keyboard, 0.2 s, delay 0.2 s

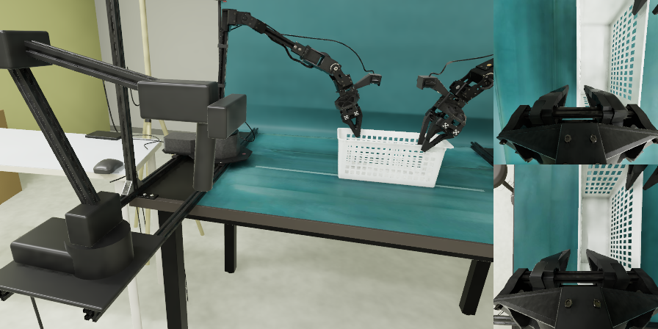R 481 266 898, -48 87 10, 21 0 98, 32. L 355 277 1070, 44 89 -10, -22 0 -97, 32. Camera 398, 0 35 94, 100 -1 0

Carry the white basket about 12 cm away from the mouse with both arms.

R> f2 x1 L> d1 f1 w1 x1
